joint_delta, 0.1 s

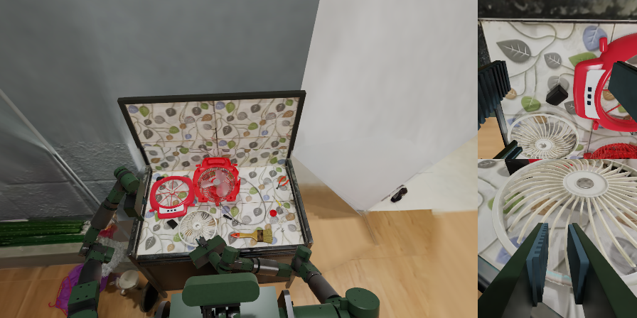R joints 141 -98 -157 -99 6 84 49, 414 123 44, 70 42 -57, 52 -86 1, 15. L joints -142 -70 124 -101 -53 129 -138, 525 375 161, 0 0 -100, 100 1 0, 80. Camera -105 -27 1207, 66 -5 -75, -7 -100 0

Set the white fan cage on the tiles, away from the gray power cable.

R498503495501499494502485 L504499501498503498496499
